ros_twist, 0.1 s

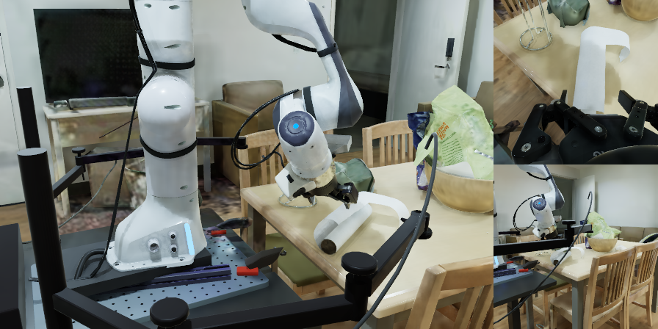R 385 -62 134, 58 39 -71, 60 -80 4, 88. Camera -256 -889 571, 42 85 -31, 90 -44 0

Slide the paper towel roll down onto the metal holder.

twist: {linear: {x: -0.015, y: -0.004, z: -0.027}, angular: {x: 0.05, y: -0.01, z: -0.14}}
gripper: {position: 0.088}
